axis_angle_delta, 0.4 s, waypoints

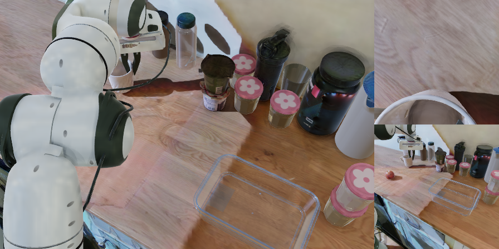R 662 295 79, -6 6 -100, 68 -72 -9, 6. Camera 41 -239 882, 52 28 -81, 48 -88 0

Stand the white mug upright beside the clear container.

position: 0.0 0.0 0.9; rotation: -0.14 0.99 0.10 0.3; gripper: 0.0
